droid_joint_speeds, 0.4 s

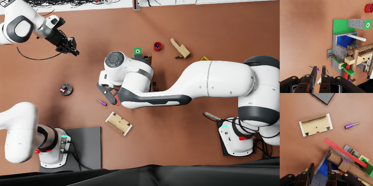R joints 93 21 -22 -97 9 116 -58, 175 100 251, -2 0 -100, 80 60 -2, 31. L joints -91 -45 75 -134 12 118 -27, 428 351 272, -20 -50 -84, 6 -86 50, 15. Camera -165 28 1171, 35 -1 -94, -6 -100 -1

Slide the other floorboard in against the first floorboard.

[0.15, 0.16, 0.00, 0.05, 0.08, 0.10, 0.83, 0.66, 0.00, 0.00, 0.00, 0.00, 0.00, 0.00, 0.00, 0.83]
